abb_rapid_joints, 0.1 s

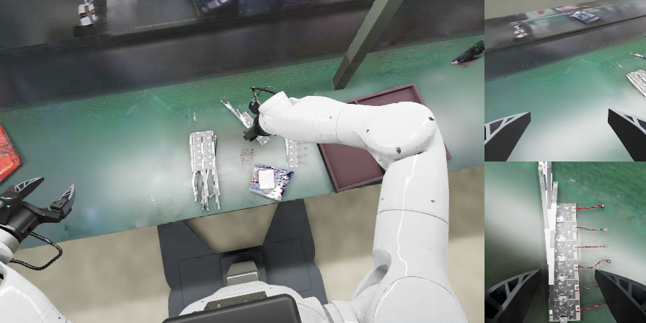R joints -10 -61 -38 -73 115 28 -16, 488 -142 25, 26 13 -96, 44 -90 0, 59. L joints 104 -73 -140 -113 15 37 -81, 359 412 235, 74 -30 -60, -39 -92 -1, 90. Camera 145 -25 958, 25 -4 -97, -18 -98 0
T_ROB_R: MoveAbsJ [-10.0,-61.4,-38.1,-72.5,115.2,27.9,-16.2], vmax, fine, tool0;
T_ROB_R: g_MoveTo 58.8;
T_ROB_L: MoveAbsJ [104.5,-72.5,-139.7,-113.4,15.4,36.6,-81.4], vmax, fine, tool0;
T_ROB_L: g_MoveTo 89.8;

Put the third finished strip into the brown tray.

T_ROB_R: MoveAbsJ [-10.6,-61.7,-38.2,-71.9,114.8,27.4,-15.8], vmax, fine, tool0;
T_ROB_R: g_MoveTo 57.5;
